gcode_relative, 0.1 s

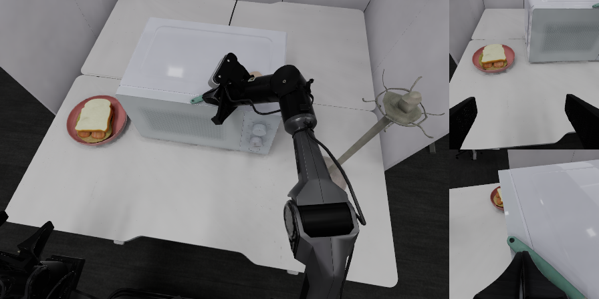R 473 -25 277, 18 80 -57, 97 -23 -1, 0. L 110 289 267, 88 -6 -47, -5 -100 3, 100. Camera 98 -129 783, 42 7 -90, 16 -99 0

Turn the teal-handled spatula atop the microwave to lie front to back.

T1 G91 G1 X0.0 Y-0.3 Z-0.3
